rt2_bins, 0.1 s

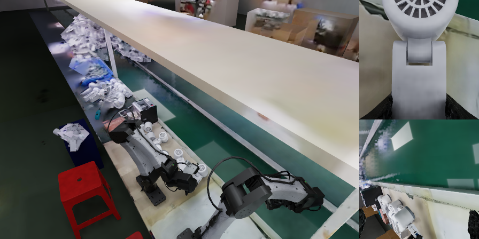R 372 -191 153, 30 75 -58, -27 -52 -81, 94. L 179 62 51, 70 3 -71, 19 -97 15, 41. Camera -238 -383 931, 47 63 -61, 80 -60 0

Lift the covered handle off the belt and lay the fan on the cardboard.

0 128 128 129 128 128 128 1 128 128 128 128 128 128 255
